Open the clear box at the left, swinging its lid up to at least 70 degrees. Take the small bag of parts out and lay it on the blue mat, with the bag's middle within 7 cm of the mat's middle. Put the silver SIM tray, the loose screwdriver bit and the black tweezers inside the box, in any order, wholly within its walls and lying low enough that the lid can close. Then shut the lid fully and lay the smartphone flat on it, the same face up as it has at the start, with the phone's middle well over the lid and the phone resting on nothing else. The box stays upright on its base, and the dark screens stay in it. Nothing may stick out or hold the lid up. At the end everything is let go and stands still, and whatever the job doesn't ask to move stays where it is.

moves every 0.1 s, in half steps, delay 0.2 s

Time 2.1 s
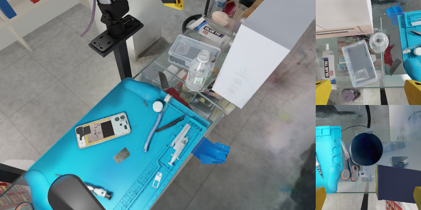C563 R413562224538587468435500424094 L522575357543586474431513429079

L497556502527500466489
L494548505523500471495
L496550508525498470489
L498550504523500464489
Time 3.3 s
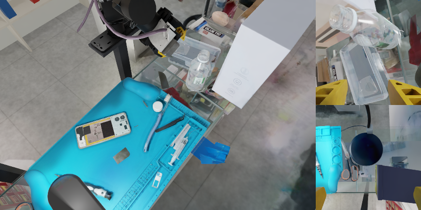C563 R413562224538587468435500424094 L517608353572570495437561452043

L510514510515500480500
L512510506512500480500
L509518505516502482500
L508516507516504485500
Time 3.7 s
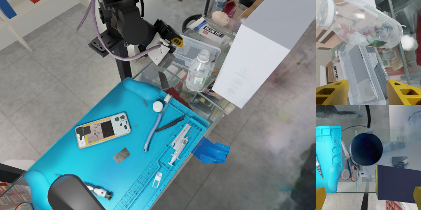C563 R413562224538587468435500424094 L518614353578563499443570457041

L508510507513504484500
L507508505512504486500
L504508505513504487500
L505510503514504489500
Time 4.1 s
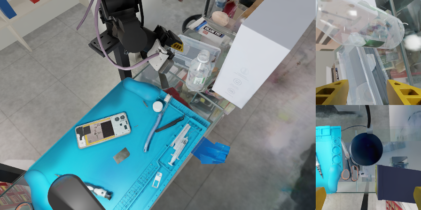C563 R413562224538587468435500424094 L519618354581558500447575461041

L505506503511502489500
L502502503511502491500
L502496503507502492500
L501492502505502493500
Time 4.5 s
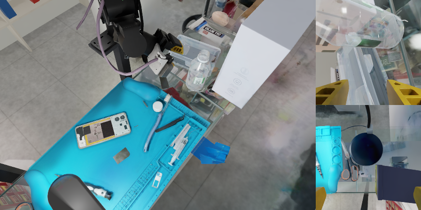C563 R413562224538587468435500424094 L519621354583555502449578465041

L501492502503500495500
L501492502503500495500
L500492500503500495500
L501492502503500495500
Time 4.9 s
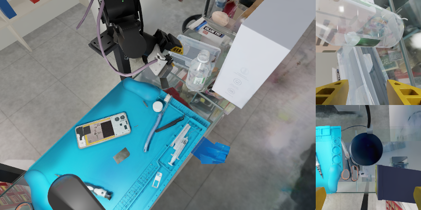C563 R413562224538587468435500424094 L519621355584555502449579467041

L500492500503500495500
L502492499503500495500
L500492500503500495500
L502492499503500495500
L502490499502500493500
L502490499
L502490499
L502492499
L502492499
L502494499
L500494500
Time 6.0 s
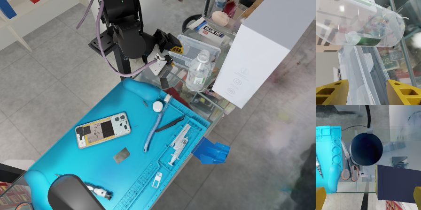C563 R413562224538587468435500424094 L519621355584554502450580467041

L500494500
L500496500
L502496499
L500496500
L500496500
L500496500
L500496500
L504502499510500487500
L510508500520498477500
L514514504528494471500
L516514510531492465500
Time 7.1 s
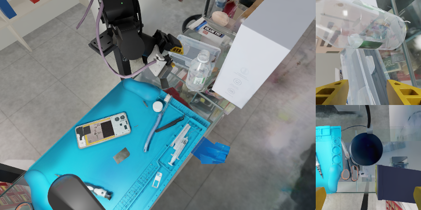C563 R413562224538587468435500424094 L520621353587549503454583468041

L517506512532492462500
L517504515534492463500
L522502515532494470500
L529504518528494478500
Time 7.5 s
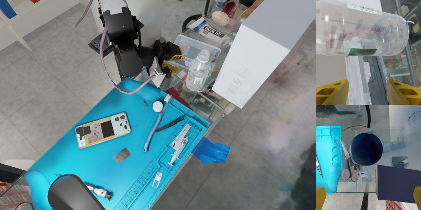C563 R413562224538587468435500424094 L523625352593535509468592476041

L536506523528496491500
L542512528529496498500
L534488514521498501500
L523470497515500503500
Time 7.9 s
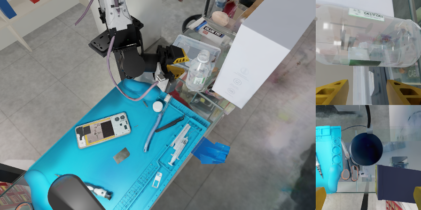C563 R413562224538587468435500424094 L527625352597521512482596478041

L514450489502504506500
L516432482487502506500
L521424488473502514500
L525424493462500522500
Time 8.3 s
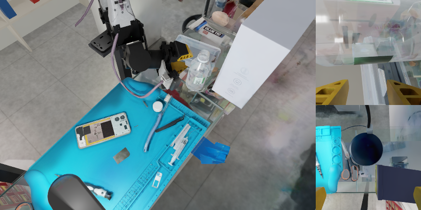C563 R413562224538587468435500424094 L529620356596523516478597492041

L531422501449500530505
L537422502442500533505
L543430509443502537512
L547438511445506540509
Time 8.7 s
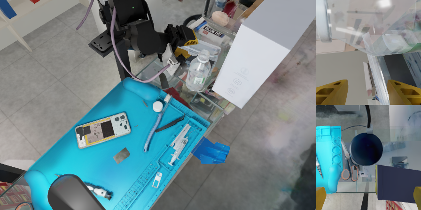C563 R413562224538587468435500424094 L532611361590540516463591483045

L547456511452512543511
L543470507459516545508
L541476503463522547508
L540474502465526546500
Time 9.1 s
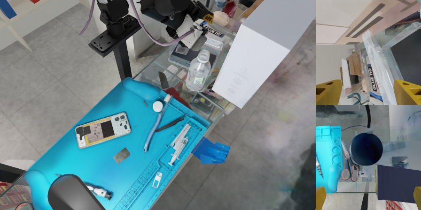C563 R413562224538587468435500424094 L539605369578562511445575464060

L538476503466528544500
L534474504468530543500
L535474508469532542500
L540474512472534539500
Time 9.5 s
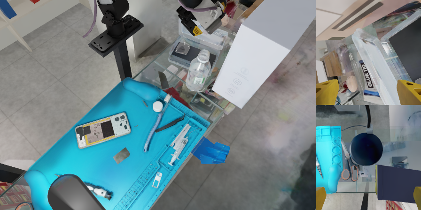C563 R413562224538587468435500424094 L543605377556583501425552458064

L544480514476534537500
L545486515477534536500
L543488512480532526500
L540486512484528515500
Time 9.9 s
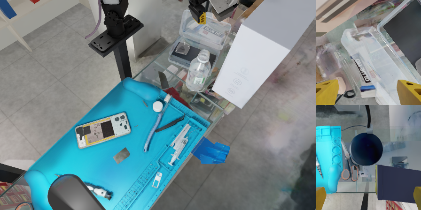C563 R413562224538587468435500424094 L547606383532594492412527462064

L528450501489536506500
L521416494494544499500
L501414476498550494500
L481432466499552493500
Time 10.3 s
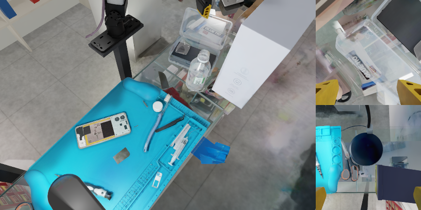C563 R413562224538587468435500424094 L549605387514598487404510474064

L457464452502552496508
L451472437503552495508
L459472451501540492500
L450486456503538498505
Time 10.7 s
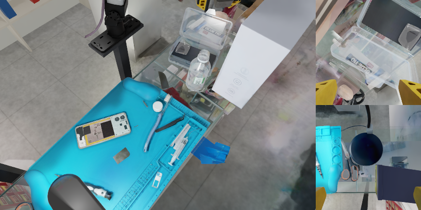C563 R413562224538587468435500424094 L545597381510599487401510503071

L443498453506542501505
L453498460504534502500
L460508465504536499506
L467520470506538498506
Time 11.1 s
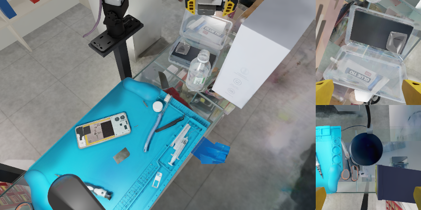C563 R413562224538587468435500424094 L538597374507599489403509521075

L471546472507546502508
L482562481508546504506
L488550491507536505500
L491556495508536507506
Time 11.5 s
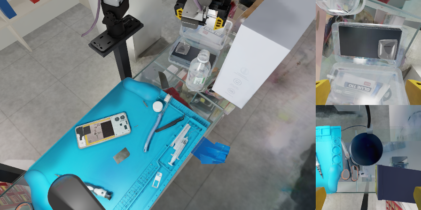C563 R413562224538587468435500424094 L533603369504600493409506540084

L495558494505536506506
L493562495506536508500
L492542496503526508500
L495534497501520504500
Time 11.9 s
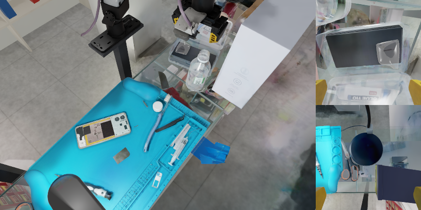C563 R413562224538587468435500424094 L533612369502600498417503556091

L496530495500514503500
L493532495498512504500
L492528493499510506500
L492524493499510506500
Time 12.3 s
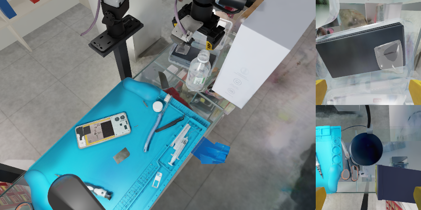C563 R413562224538587468435500424094 L533618369501600500422501563091

L495522494498508504500
L495524494498508504500
L495524494498508504500
L493520495497506505500
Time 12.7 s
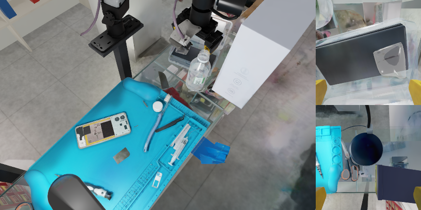C563 R413562224538587468435500424094 L533621369501600501425500566091

L493512495497506505500
L495508494497504505500
L495506494497502505500
L495506494
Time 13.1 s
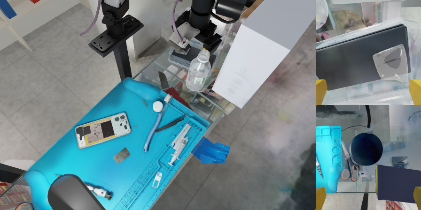C563 R413562224538587468435500424094 L533623369500600502426499567091

L497504492
L497504492
L497504492
L497502492
L497502492
L497502492
L497502492
L497502492
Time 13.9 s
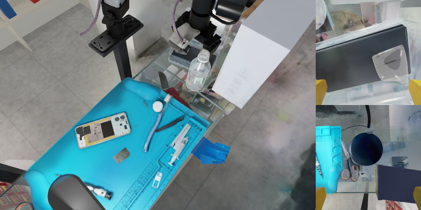C563 R413562224538587468435500424094 L533624369499600502426498568091

L497502492
L497502492
L497502492
L497500492
L497500492
L498498494
L498498494
L499500496
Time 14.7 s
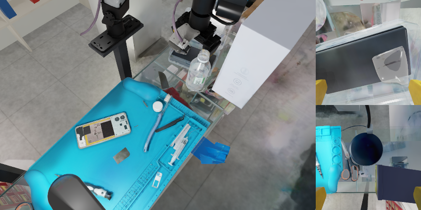C563 R413562224538587468435500424094 L533624369499600502427498568091

L499498496
L499498496
L499498496
L499498496
L499498496
L500504497
L503510498497502500500
L502514499
L501518502497502500500
L498520504
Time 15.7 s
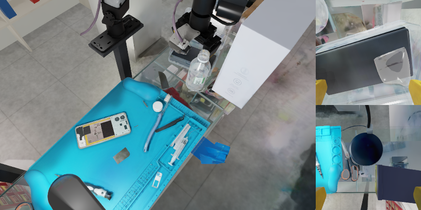C563 R413562224538587468435500424094 L533625368499600500427499569091

L498518504
L497520505
L498520507
L497520505
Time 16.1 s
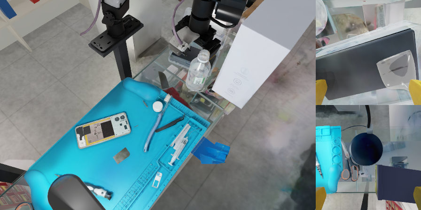C563 R413562224538587468435500424094 L533627368500600500428500570091

L497520505
L498520504
L497516505
L497518505
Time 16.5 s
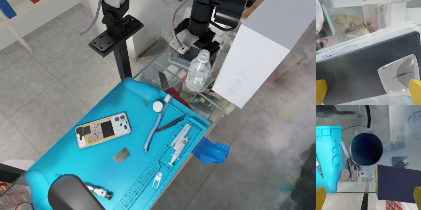C563 R413562224538587468435500424094 L533630368500600499428500570091

L500500500500500500500
hold
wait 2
L501502502500500500489
L501504502500500500489
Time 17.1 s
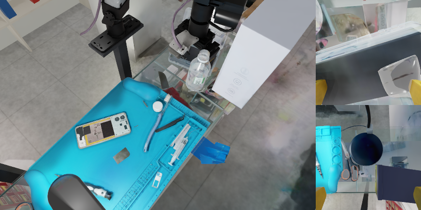C563 R413562224538587468435500424094 L533630368500600499428500570091

L503504500500500500474
L501506502500498500479
L501506502500498500470
L501506502500500500479
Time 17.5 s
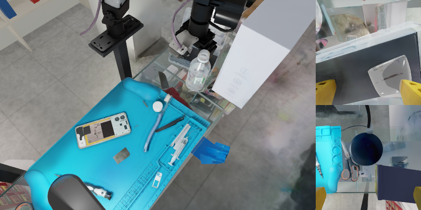C563 R413562224538587468435500424094 L533630368500600499429500570061

L501506502500498500490
L501506502
L501506502
L501506502
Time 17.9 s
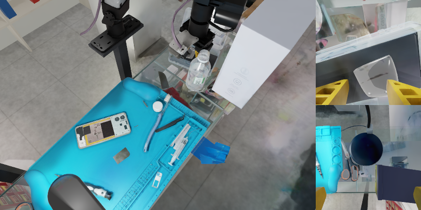C563 R413562224538587468435500424094 L533630368500600499429500570041

L501506502
L498506501
L498506501
L498504501
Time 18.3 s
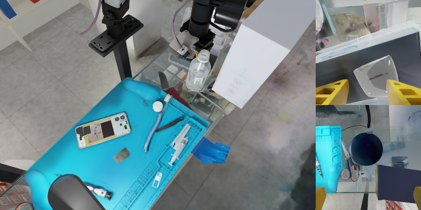C563 R413562224538587468435500424094 L534630368500600499429501570041

L497504502
L497504502
L497504502
L497504502
L497504502
L497504502
L497504502
L497504502
L497504502
L506480498498500497500
L515454493497500492500
L514446492495500491500
L520440490496500488500
L513452494495494491507
L503462500497488492507
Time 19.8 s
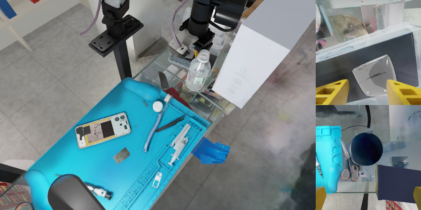C563 R413562224538587468435500424094 L533629368498600500429499570041

L497468502498474494520
L492472506498464494517
L494486505499470496508
L497498502499480496500
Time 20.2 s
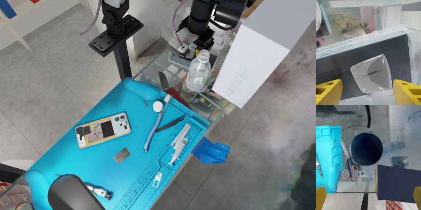C563 R413562224538587468435500424094 L531628369497600501422497563063

L503502500499490496500
L506500498499494496500
L506502498
L504506499
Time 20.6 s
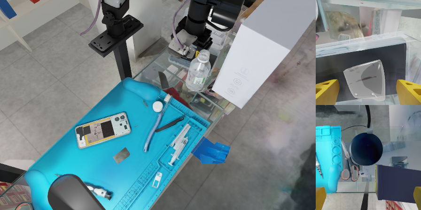C563 R413562224538587468435500424094 L530630370496600501418497557063

L503508500
L503506500
L501506502
L501506502
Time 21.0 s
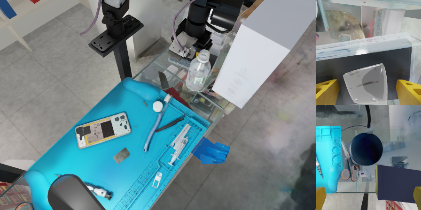C563 R413562224538587468435500424094 L530631369497600500417497556063

L498506501
L498506501
L497506502500500500495
L497506502500500500495
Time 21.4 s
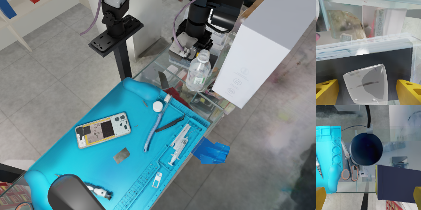C563 R413562224538587468435500424094 L531632369498600500417498556063

L497506502501500502494
L494506505501500502494
L494506505501500502494
L492506506502500503494
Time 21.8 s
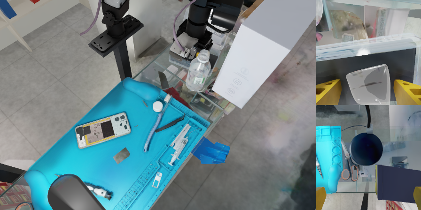C563 R413562224538587468435500424094 L531632369499600499417500556056

L492506506502500503494
L492506506502500503494
L492506506502500503494
L492506506502500503494
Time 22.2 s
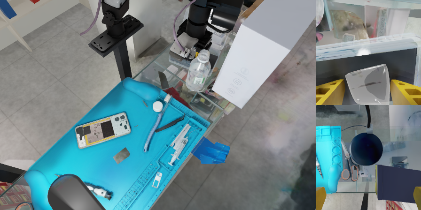C563 R413562224538587468435500424094 L532632369499600499417500556047

L492506506502500503494
L492506506502500503494
L492506506502500503494
L492506506502500503494
